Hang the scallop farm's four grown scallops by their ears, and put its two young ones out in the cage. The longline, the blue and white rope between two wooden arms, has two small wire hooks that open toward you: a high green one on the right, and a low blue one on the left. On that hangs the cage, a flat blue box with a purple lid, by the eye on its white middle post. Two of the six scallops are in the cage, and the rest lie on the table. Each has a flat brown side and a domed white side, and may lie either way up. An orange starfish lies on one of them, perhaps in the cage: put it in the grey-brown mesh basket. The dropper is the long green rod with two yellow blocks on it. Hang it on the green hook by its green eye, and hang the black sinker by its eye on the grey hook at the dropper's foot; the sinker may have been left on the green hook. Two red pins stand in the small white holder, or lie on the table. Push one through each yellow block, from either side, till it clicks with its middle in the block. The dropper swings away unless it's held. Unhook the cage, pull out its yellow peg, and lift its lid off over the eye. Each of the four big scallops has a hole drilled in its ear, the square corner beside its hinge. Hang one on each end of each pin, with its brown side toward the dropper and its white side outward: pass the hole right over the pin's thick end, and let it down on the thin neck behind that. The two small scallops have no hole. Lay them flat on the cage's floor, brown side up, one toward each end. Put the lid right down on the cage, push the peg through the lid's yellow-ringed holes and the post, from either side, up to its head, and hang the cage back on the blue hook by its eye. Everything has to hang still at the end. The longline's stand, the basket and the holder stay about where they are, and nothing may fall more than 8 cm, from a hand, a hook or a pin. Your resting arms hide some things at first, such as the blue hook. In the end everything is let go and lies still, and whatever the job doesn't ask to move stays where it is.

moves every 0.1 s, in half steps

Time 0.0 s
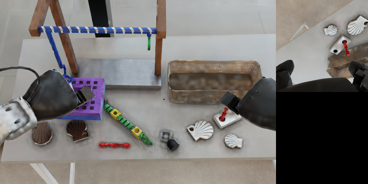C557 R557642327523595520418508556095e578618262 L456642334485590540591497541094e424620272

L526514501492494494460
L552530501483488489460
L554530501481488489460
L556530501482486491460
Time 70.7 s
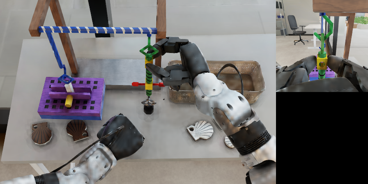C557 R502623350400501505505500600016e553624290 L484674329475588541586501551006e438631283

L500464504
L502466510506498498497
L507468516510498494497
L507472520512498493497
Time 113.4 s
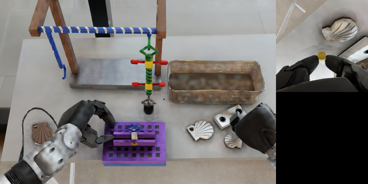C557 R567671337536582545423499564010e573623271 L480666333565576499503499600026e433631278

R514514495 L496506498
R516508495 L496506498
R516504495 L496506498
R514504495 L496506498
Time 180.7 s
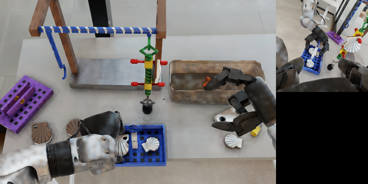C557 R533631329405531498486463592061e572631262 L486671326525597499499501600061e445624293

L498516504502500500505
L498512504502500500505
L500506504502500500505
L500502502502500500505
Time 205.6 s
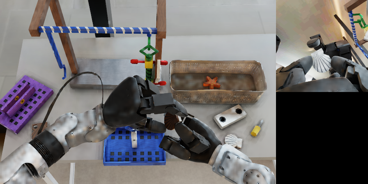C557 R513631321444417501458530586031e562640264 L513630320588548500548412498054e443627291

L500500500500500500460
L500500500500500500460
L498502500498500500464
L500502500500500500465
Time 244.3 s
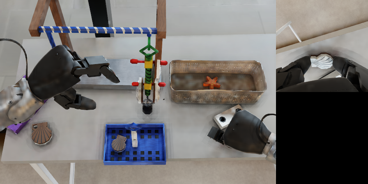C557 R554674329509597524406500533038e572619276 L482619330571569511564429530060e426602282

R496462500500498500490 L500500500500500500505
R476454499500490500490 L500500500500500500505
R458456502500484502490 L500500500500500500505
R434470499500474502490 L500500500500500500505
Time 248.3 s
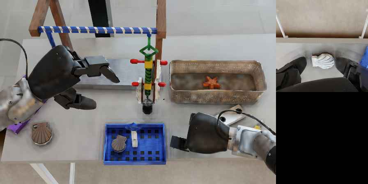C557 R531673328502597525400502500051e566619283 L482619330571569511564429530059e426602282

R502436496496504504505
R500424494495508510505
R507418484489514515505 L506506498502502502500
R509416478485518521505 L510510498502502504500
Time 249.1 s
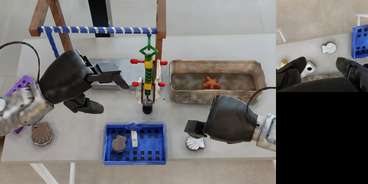C557 R536653322495599512402493516052e575607274 L485622329568573511569432527059e426603282

R505440482487516521500 L541544484507506522500
R507440482487516519500 L547550482509506526500
R511436481487518519500 L551554479509508530500
R511434479485518521500 L555556479509508530500
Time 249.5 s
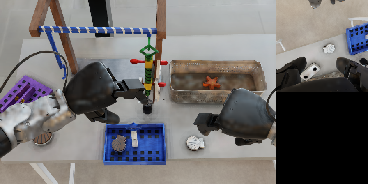C557 R539644318487599505405486527052e578602269 L493629326558580511577441522059e428604285

R511434477483518521500 L555558481512506531500
R511436479485518521500 L551556481511506529500
R511434477485518521500 L550556490512506531500
R513432477485518521500 L554558493512508531500
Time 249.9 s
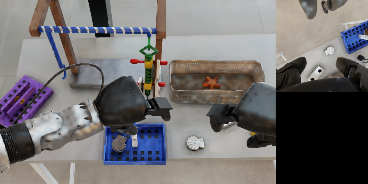C557 R542634314478597497410481540052e579597263 L503638323545588513587453516059e433607290

R513436479487518519500 L550554496511508529500
R511438479485518521500 L546556506512506531500
R513436477485518521500 L549558514514506531500
R513436479485518521500 L549556516513506529500
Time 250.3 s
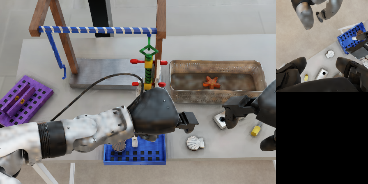C557 R545623309467594490418477553052e579592256 L515648322529594516595469507059e445611298

R507456488493510514500 L545556518514506531500
R500478496498504508500 L545554520514506531500
R500490502 L545552518511506529500
R500492504 L525536515509504520500
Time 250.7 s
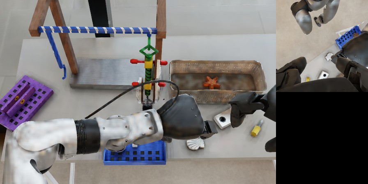C557 R545620308463592488420475555052e579591253 L523657324515597520599484503059e457613301

R502492504 L517528515509502518500
R502492504 L519524511509504516500
R502494502 L524524509509506516500
R502496502 L518522509509506514500
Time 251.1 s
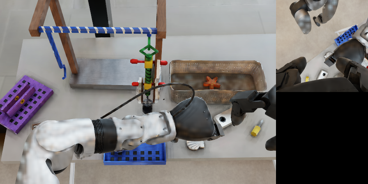C557 R545619308462592489421474555053e579590253 L527661325509597522600491501059e463614302

L514518507507506512500
L512516505506504510500
L510514505506504510500
L510514505506504510500
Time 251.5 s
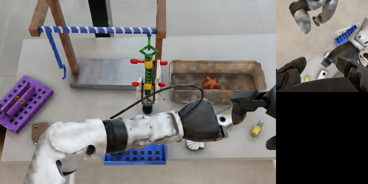C557 R545619308462592489421474556053e579590253 L529664327504597523600496500059e468615302

L510514505506506510500
L508512504506504508500
L502506504506504506500
L500502502504504504500
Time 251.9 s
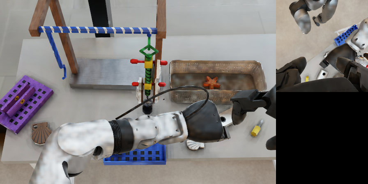C557 R545619308462592489421474556053e579590253 L530665327502597524600498499059e471616301

L500502502504504504500
L500502500504504504500
L502502500504504504500
hold
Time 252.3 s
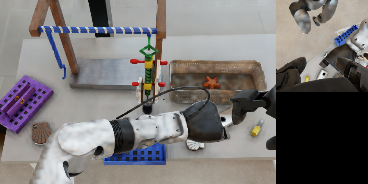C557 R545619308462592489421474556053e579590253 L531665327501597525600500498059e471615301

hold
hold
hold
hold
L500514500
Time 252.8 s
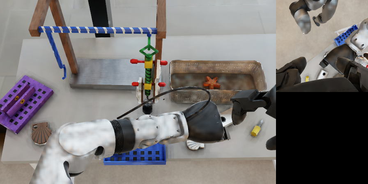C557 R545619308462592489421474556053e579590253 L531665327500597526600500498059e472616301

L500526500
L500528502
L496526502
L498524502
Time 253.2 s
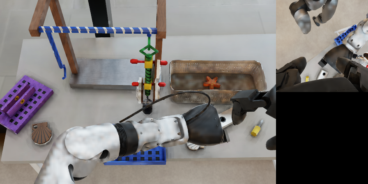C557 R545619308462592489421474556053e579590253 L531669328500596526600500497059e473617300

L498524500
L496518500
L496518500
L496520498
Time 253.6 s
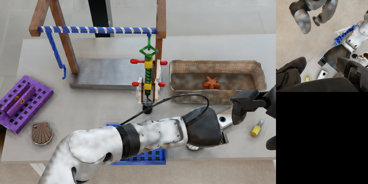C557 R545619308462592489421474556053e579590253 L531671328501596526600500497059e475619299

L496520500
L496514500
L498510498
L498508496
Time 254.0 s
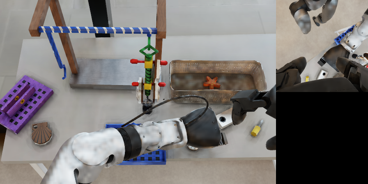C557 R545619308462592489421474556053e579590253 L531673328501596527600500497059e475620299

L498506496
L498506496
L498506496
L498504498
hold
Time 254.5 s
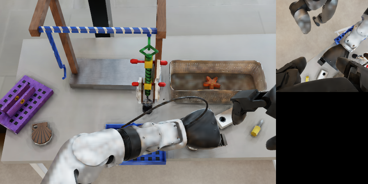C557 R545619308462592489421474556053e579590253 L531674328500597526600500497059e475620299

L500500500500500500460
L500500500500500500460
L498500500500500500460
L498500500500500500465
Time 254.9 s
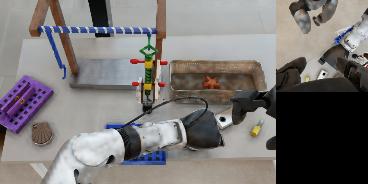C557 R545619308462592489421474556053e579590253 L531674328500596526600500498038e475620299

L500500500500500500465
L500500500500500500465
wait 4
R492506504489504513495 L500482500
R486510509479508523495 L500462500
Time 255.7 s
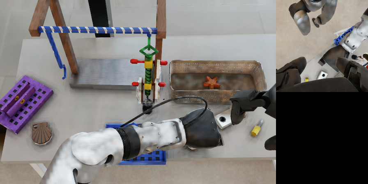C557 R544619309458590486422473557053e579591254 L530673328499596527600501497038e474620299

R483514511474512531500 L496442500500498492490
R485514513472514531500 L496434496497496482490
R483514513472514533500 L488438495493494470490
R483512513472514533500 L488440491490494462490
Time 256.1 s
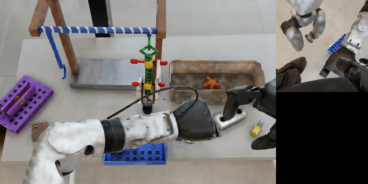C557 R541622311441577476433469567052e579594258 L527664328508596525600492500038e466615301

R485514513472514531500 L486440495490492456490
R485514513470514532500 L486442493490492454490
R485514513470514532500 L487442489490492452490
R483512513472512533500 L482442493492492452490
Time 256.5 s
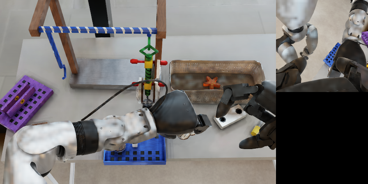C557 R537624313425558469444470577052e580597261 L522656327530593520595468508038e455616300

R483512513472512533500 L482440495492492452490
R483514513472512531500 L482438495492492452490
R483514513472514531500 L482438495492492450490
R483514513472514531500 L482438493492492450490
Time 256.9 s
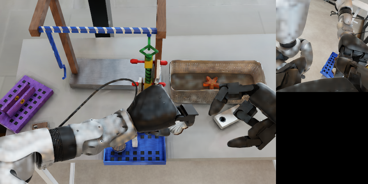C557 R534627315413537467456474586052e579600264 L517649327552584518582446516038e446617297

R483512513472512531500 L480438495492492452490
R481512511474512531500 L480438495492492452490
R483512511474512531500 L480438495492494452490
R483512511472512531500 L478438495492492452490
